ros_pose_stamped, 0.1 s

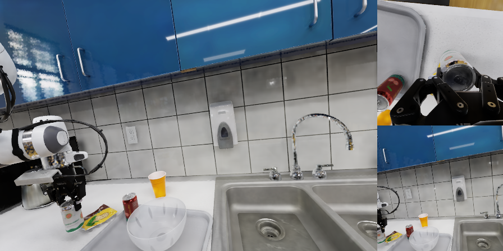R 456 276 128, 0 -2 -100, -9 100 -2, 58. Camera 46 -308 430, 97 22 -11, 20 -97 -14
pose: {position: {x: 0.4557, y: 0.2757, z: 0.1279}, orientation: {x: 0.047, y: -0.999, z: 0.008, w: 0.002}}
gripper: {position: 0.0583}

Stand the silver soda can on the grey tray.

pose: {position: {x: 0.4371, y: 0.2297, z: 0.1406}, orientation: {x: 0.026, y: -1.000, z: 0.000, w: 0.000}}
gripper: {position: 0.0181}
